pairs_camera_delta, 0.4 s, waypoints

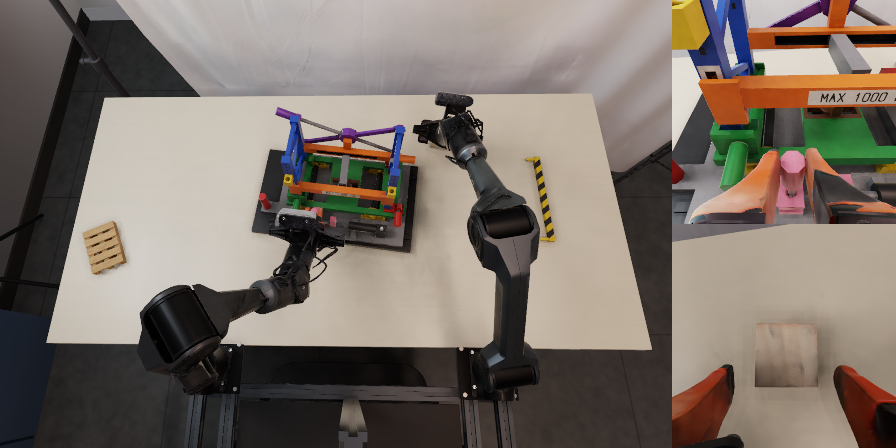R 276 -227 1043, 13 -16 98, 98 19 -10, 77. L -50 -24 925, 17 -67 72, 98 14 -10, 15. Camera 980, -3 -33 -94

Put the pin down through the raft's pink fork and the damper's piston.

R: position x=+0 y=+0 z=+0 rotation rx=+0.0 ry=-0.1 rz=+0.0 grip=+1 | L: position x=-1 y=+4 z=+10 rotation rx=-1.1 ry=+1.1 rz=+3.3 grip=-15
